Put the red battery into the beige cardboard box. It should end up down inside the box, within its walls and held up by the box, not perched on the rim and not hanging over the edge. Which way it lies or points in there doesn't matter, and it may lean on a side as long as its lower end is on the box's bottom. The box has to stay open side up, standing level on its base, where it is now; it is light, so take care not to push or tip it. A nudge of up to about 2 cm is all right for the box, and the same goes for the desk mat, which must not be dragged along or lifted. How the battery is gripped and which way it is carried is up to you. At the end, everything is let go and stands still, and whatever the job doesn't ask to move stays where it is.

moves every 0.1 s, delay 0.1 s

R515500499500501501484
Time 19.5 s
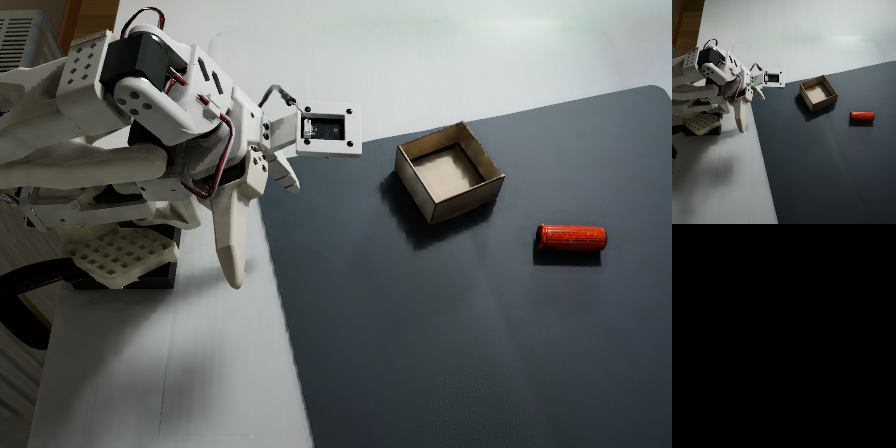C559 R494607322550587501497500600114

R528502499500501504484
R520502499500500503489
R522502499500501503474
R530502499501501503476
R534502499501502504483
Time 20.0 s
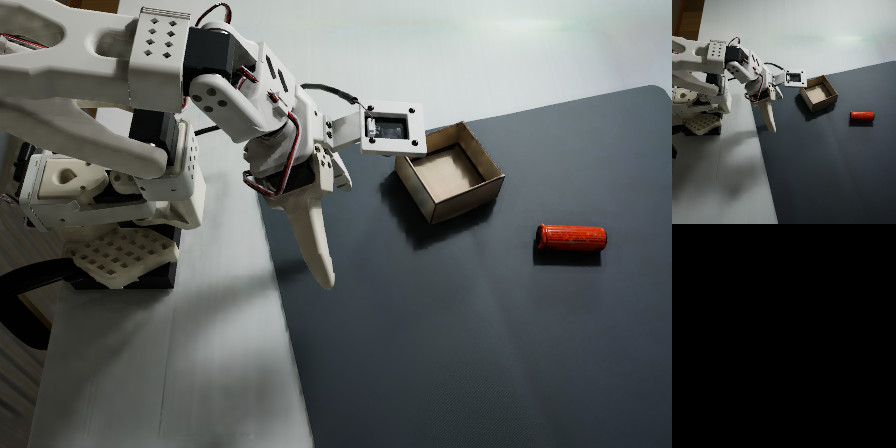C559 R506606322548588501497501600085

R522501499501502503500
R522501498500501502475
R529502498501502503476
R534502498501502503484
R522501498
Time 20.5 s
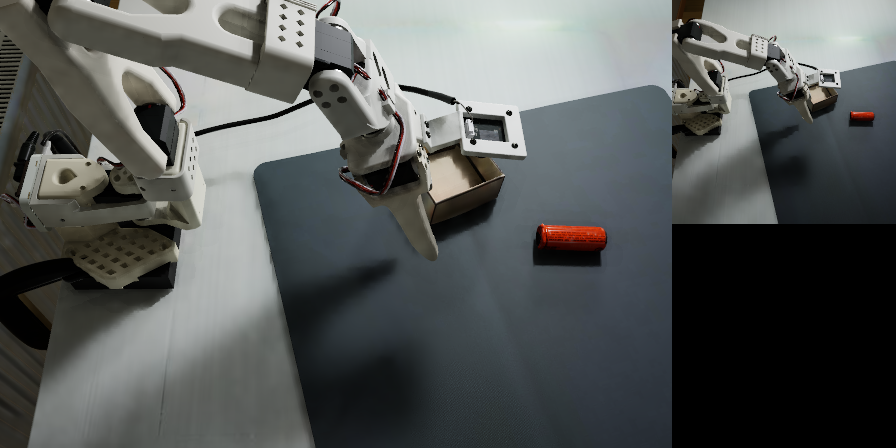C559 R521606322546589501498499600053

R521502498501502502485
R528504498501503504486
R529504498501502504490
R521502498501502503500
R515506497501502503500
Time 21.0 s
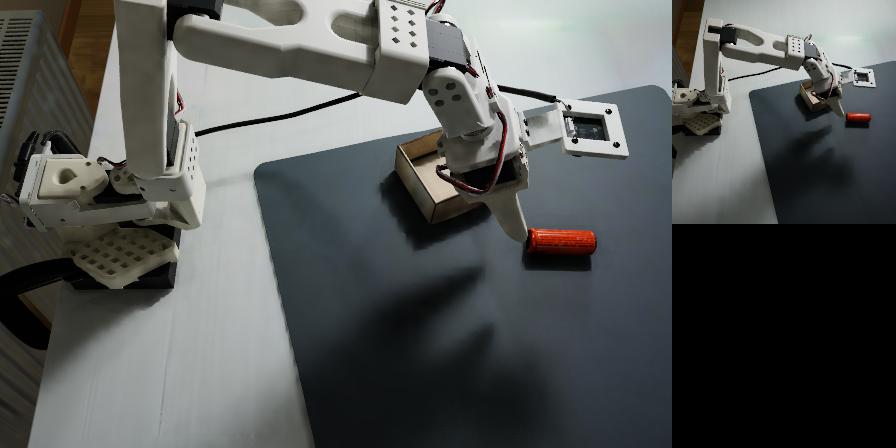C559 R536605322546589501500498600038

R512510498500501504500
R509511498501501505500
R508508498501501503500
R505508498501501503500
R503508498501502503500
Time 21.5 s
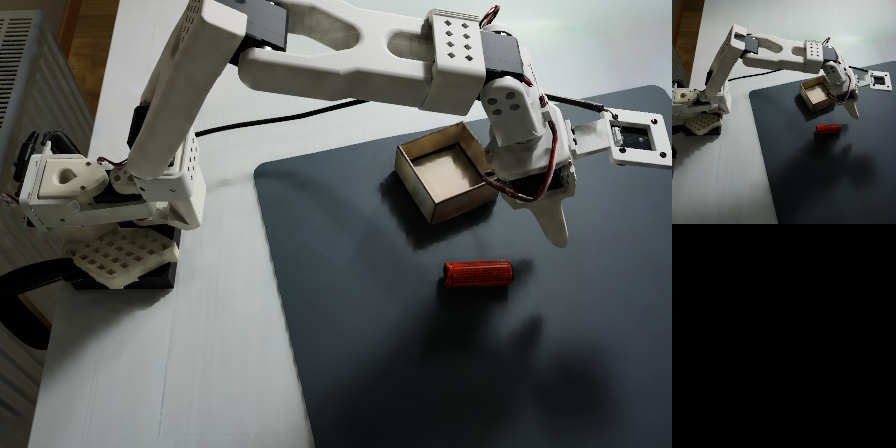C559 R544607321545589501501498600037

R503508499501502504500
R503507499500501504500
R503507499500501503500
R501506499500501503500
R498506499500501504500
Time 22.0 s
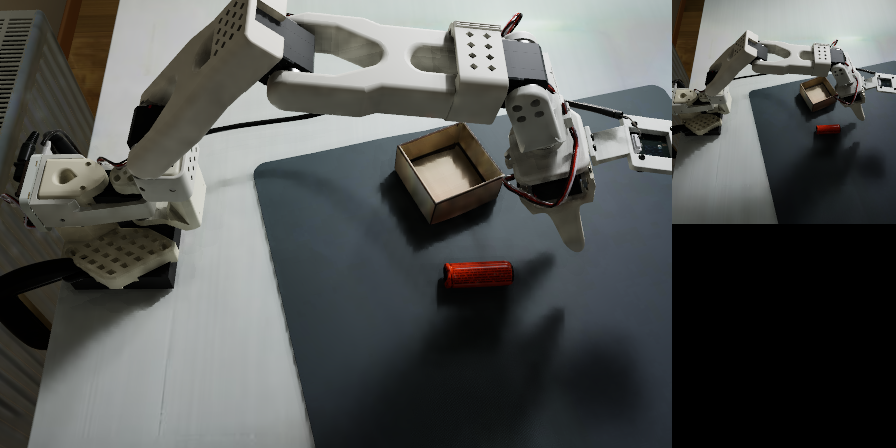C559 R547609321545590502502497600037

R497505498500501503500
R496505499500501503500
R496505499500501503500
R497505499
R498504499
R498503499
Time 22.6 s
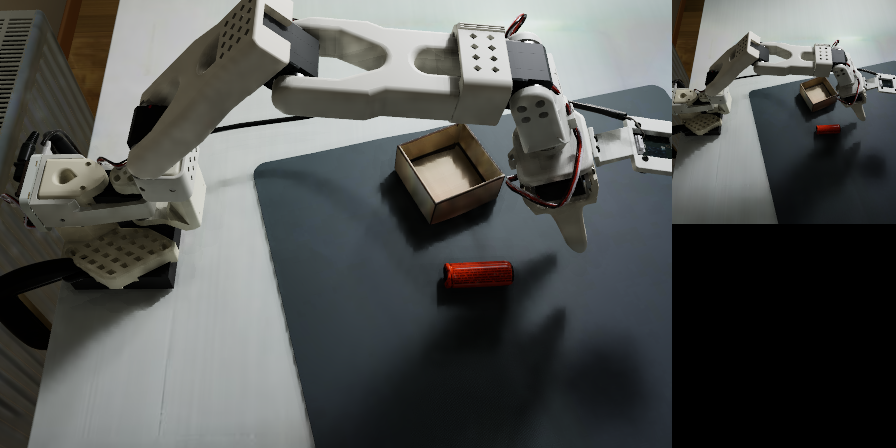C559 R547609321544590502503497600037

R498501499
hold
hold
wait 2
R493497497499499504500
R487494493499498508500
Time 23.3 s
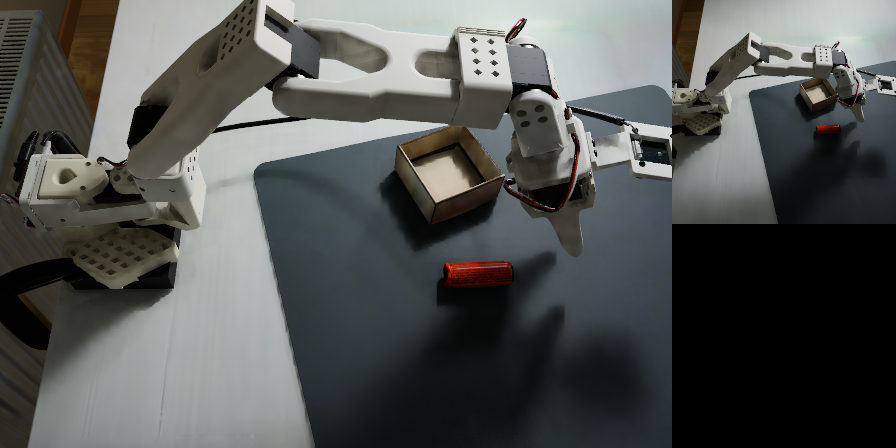C559 R546610321541591501503497600037

R481495489498497512500
R478497488498495513500
R477497488499495513500
R476499488500495514500
R485499493500497509500
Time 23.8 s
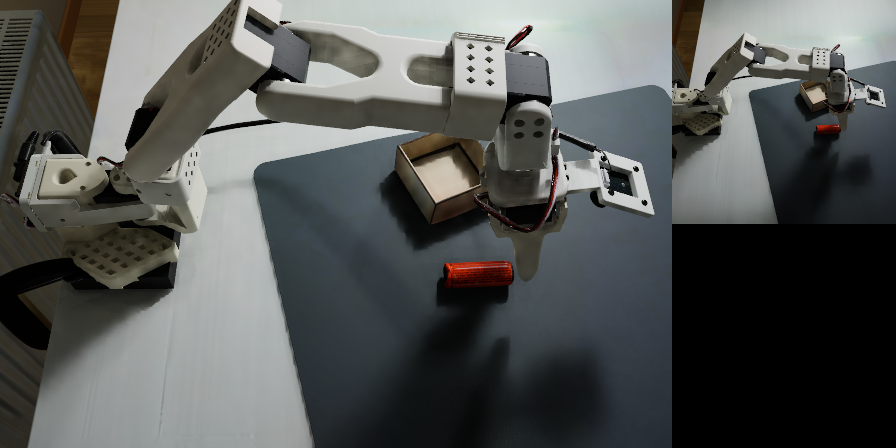C559 R535610315518598501500499600037

R489503495501497508500
R487506495501496510500
R491504495501497506500
R498507498
R500509499
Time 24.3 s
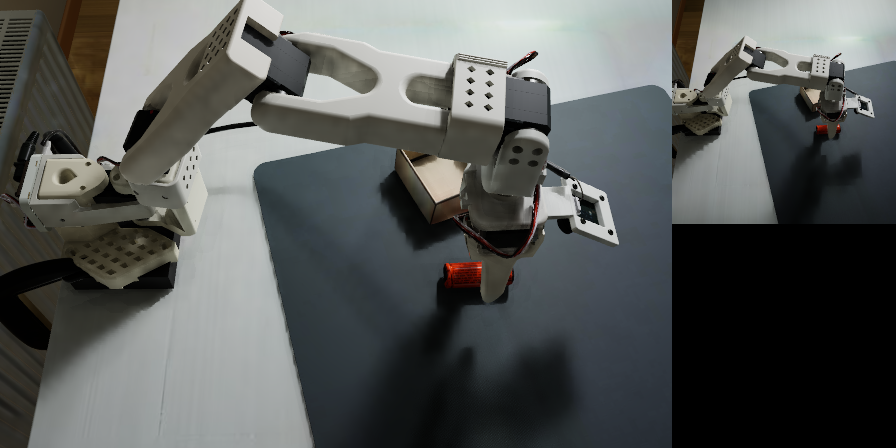C559 R528611312504600502497498600037

R500509500
R502508500
R502508500
R502508500
R501508500
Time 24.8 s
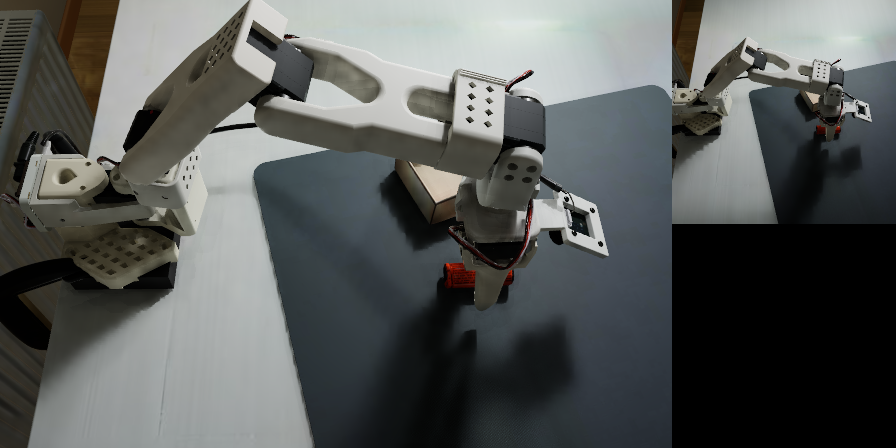C559 R528615312502600503497497600037

R501507500
R501504500500499500463
R502502500500499499463
R502500499500499499476
R502500500500499499483
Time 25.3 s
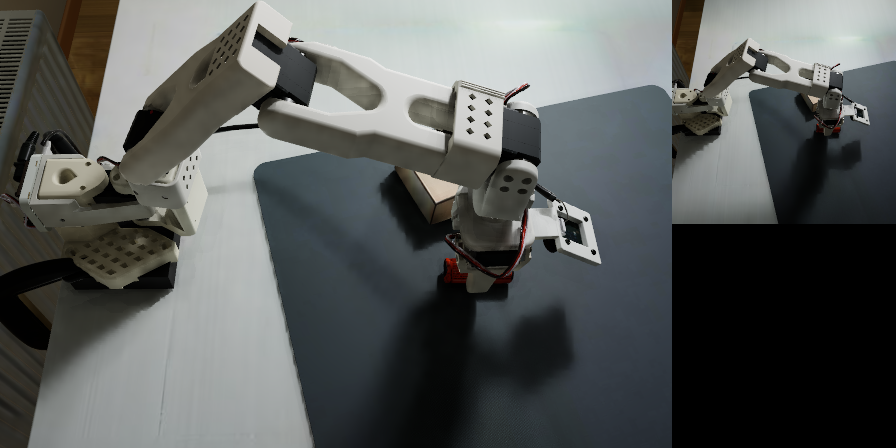C559 R527617312501600503497497600018

R502500500500498499483
R501501500500499499483
R501501500
hold
hold
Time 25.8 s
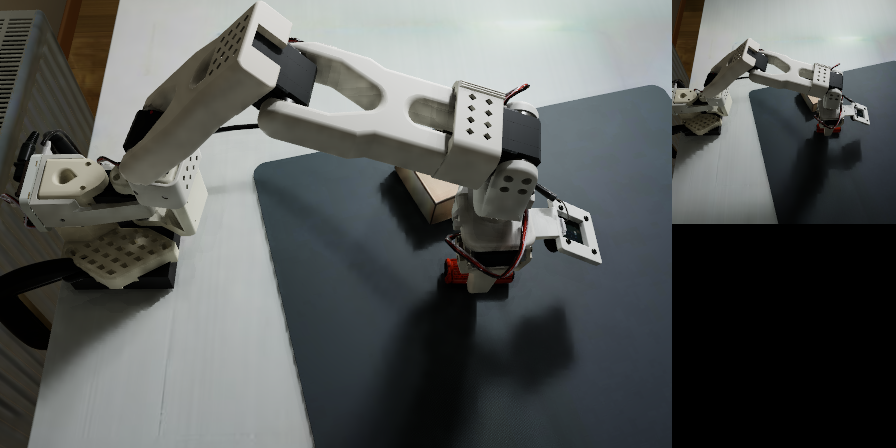C559 R528617312502600503496497600018

hold
R500488500500501500490
R500475501500503500490
R498467514500508500490
R498463526499512499490
R496477534499511500490
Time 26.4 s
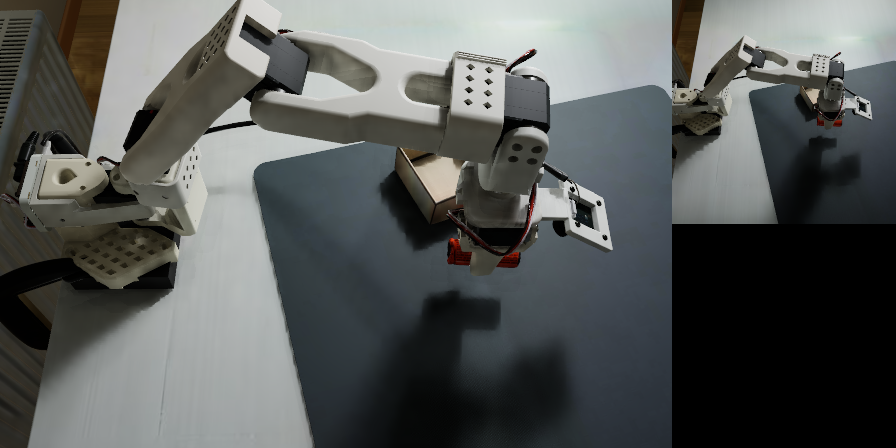C559 R527609314501600503505497600018

R495490531499510499490
R494496527500508500490
R495498518500506501490
R497499515500505499490
R497501514500505499490
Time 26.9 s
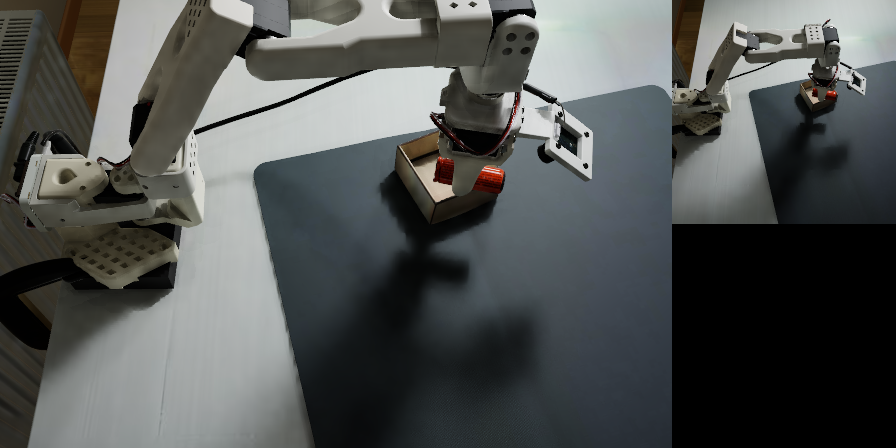C559 R525605327500600502521498598018

R497501514500503500490
R498500511500503500490
R499500510500503499490
R498500509500503499490
R498500509500503500490
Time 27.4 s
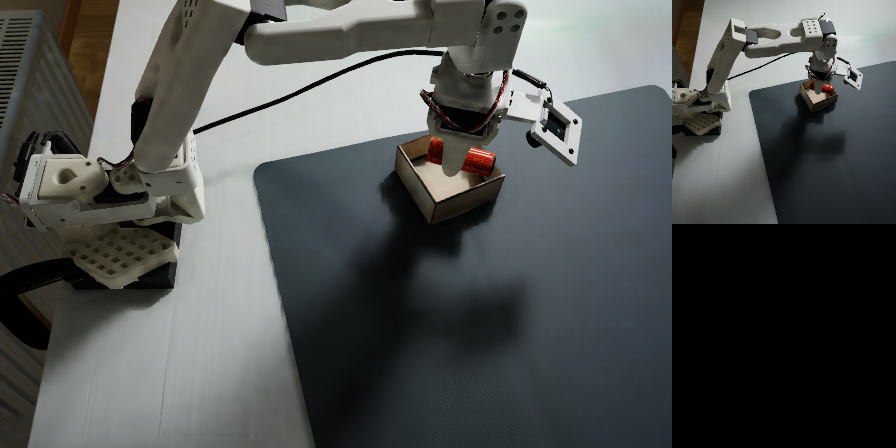C559 R524606332500600502527498596018

R498500509500503500490
R498500508
R499500505
R500499503
R500499502
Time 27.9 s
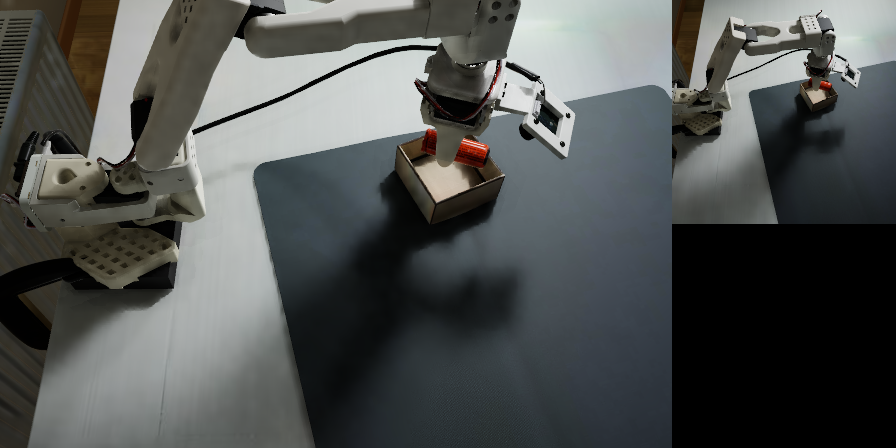C559 R523606334500600502530498595018

R500499502
R500498502
R500499502
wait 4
R499506500
R498511501500501499490
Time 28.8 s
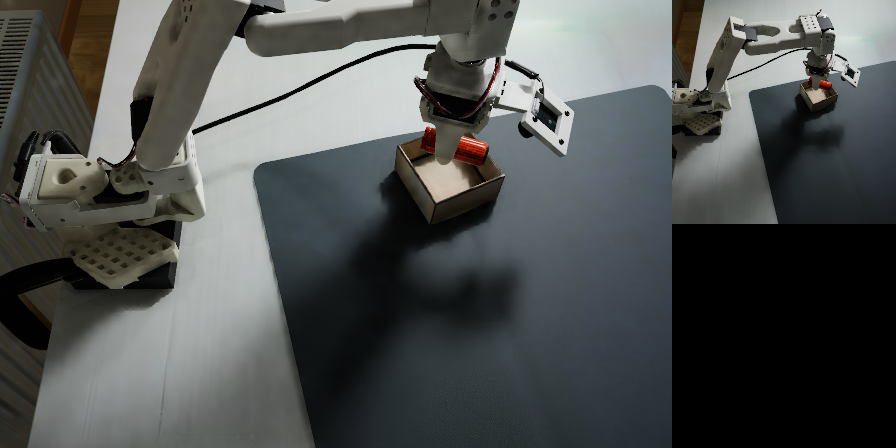C559 R523607335500600502530498595018

R498514501
R499514501
R500514500
R499514500
R499511500
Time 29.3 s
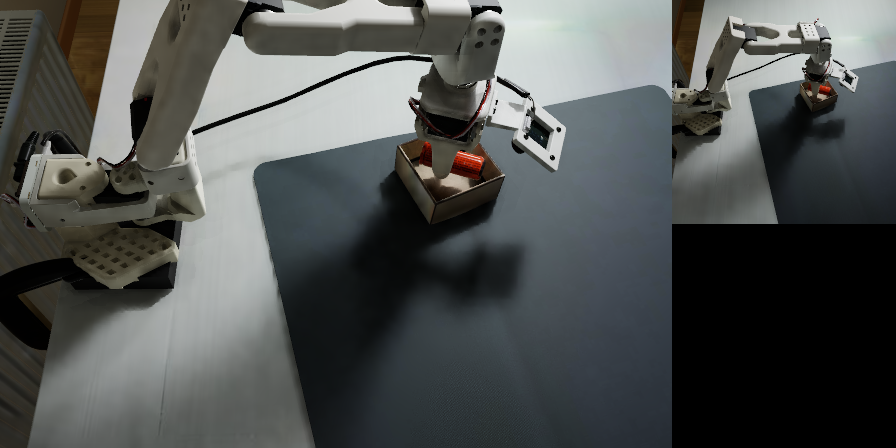C559 R523613335503600503531497595018

R499508500
R500504500500500500514
R499502500500500501508
R500501500500500500506
hold
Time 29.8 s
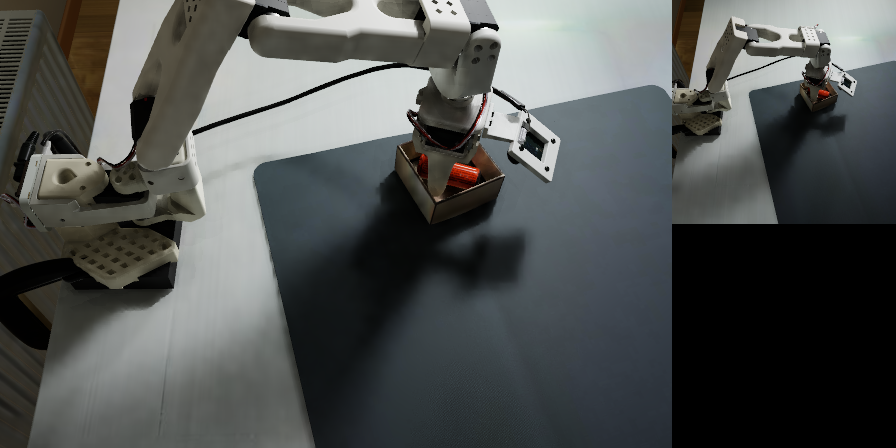C559 R523615335503600502531497595026

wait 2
R500497502
R500493503
R500474502
R500458501
R495454504501500495511
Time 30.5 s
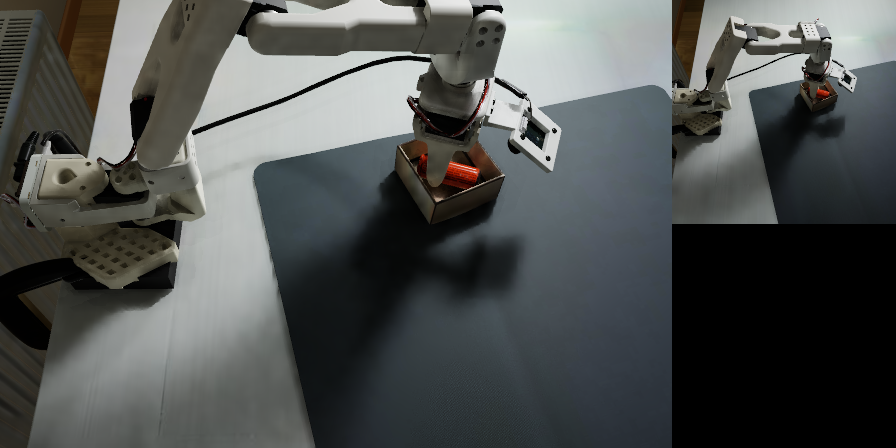C559 R523610336501600502531498595026

R487457508502500492511
R489476505501499496507
R495495501
R498500499
R498500499
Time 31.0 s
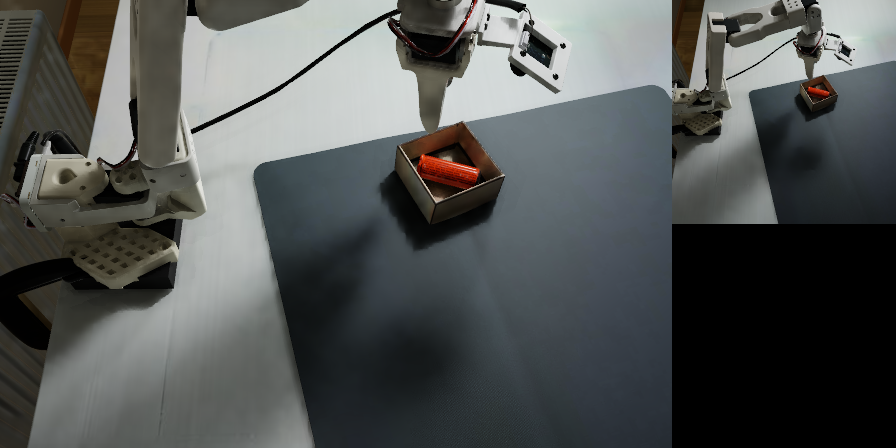C559 R521595338512599505530492595036

R498500499
R498500499
hold
hold
hold
hold
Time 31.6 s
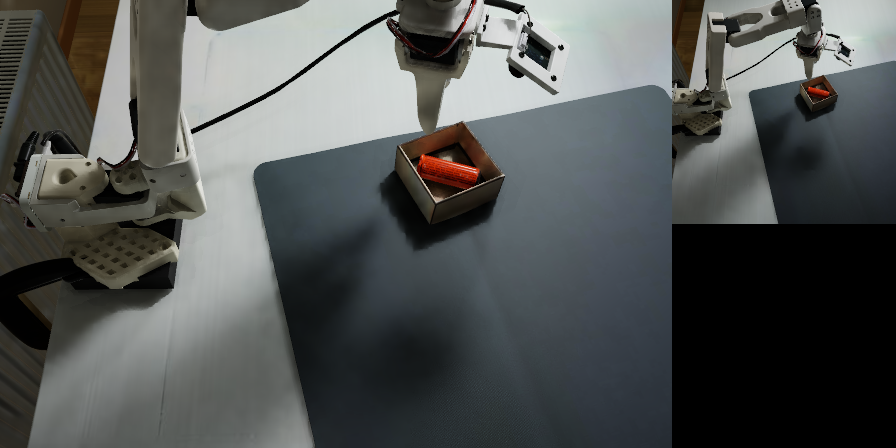C559 R520595338511599505530492595036

hold
hold
hold
hold
hold
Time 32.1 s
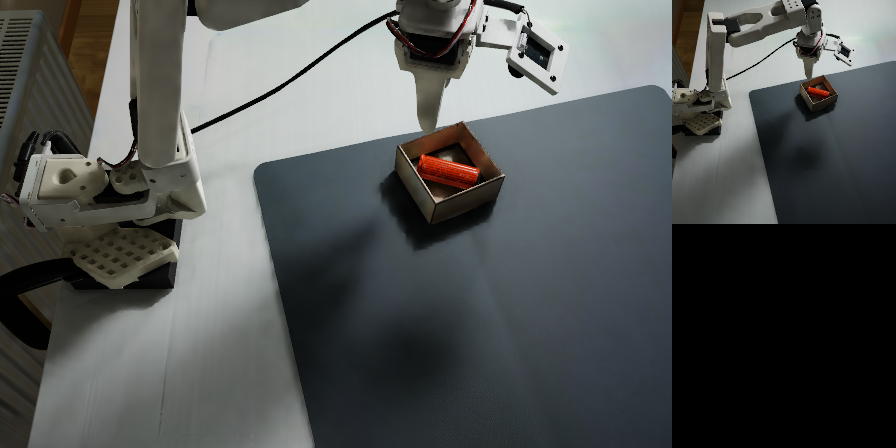C559 R520595338511599505530492595036

hold
hold
hold
hold
hold
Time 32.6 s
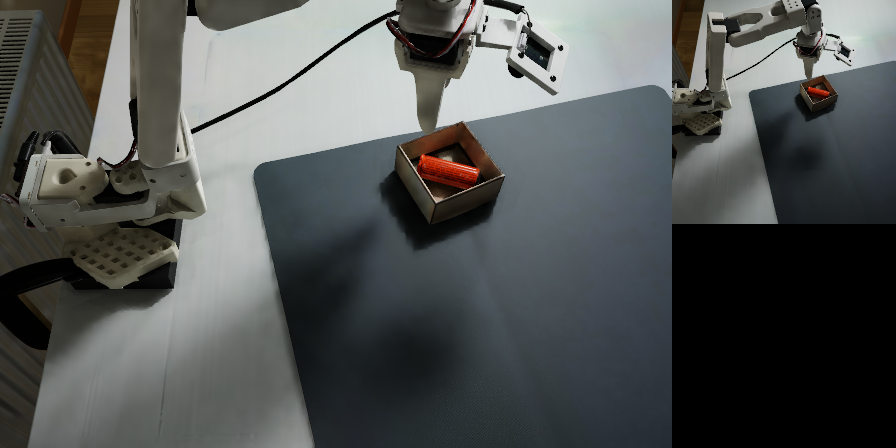C559 R520595338511599505530492595036

done
